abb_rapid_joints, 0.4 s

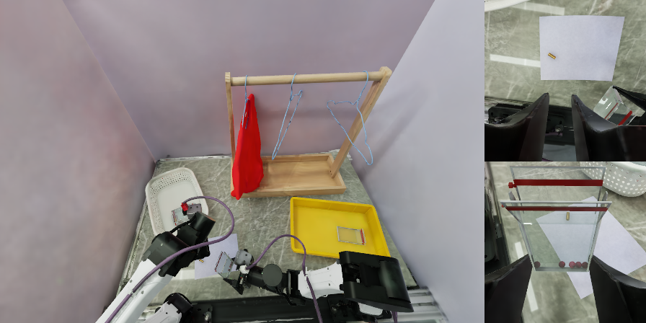R joints 77 103 35 57 8 2, 126 136 103, 36 91 -20, 93 -37 0, 66. L joints -36 57 62 -72 -21 -39, 173 230 204, 50 8 -86, 14 -99 -1, 25. Camera -53 73 893, 66 -1 -75, -5 -100 -3
T_ROB_R: MoveAbsJ [76.8,103.4,35.0,57.2,8.4,1.9], vmax, fine, tool0;
T_ROB_R: g_MoveTo 65.9;
T_ROB_L: MoveAbsJ [-35.6,57.5,62.3,-72.1,-21.0,-38.9], vmax, fine, tool0;
T_ROB_L: g_MoveTo 24.7;

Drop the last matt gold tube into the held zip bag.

T_ROB_R: g_MoveTo 53.6;
T_ROB_L: MoveAbsJ [-27.2,61.6,54.1,-68.0,-20.7,-52.1], vmax, fine, tool0;
